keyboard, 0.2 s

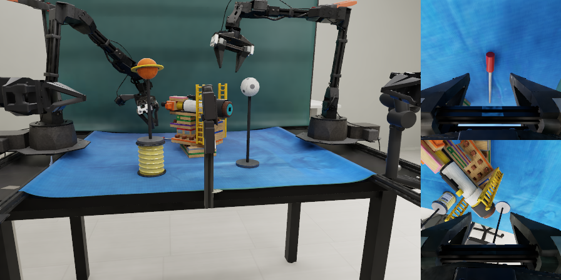R 64 -23 1070, -18 96 -21, 92 24 30, 54. L -233 206 1184, 24 97 0, 5 -1 100, 55. Camera 274, 0 22 98, 100 0 0

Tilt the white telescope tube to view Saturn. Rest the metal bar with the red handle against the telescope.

R> a13 f3 s1 i4 q7 j1
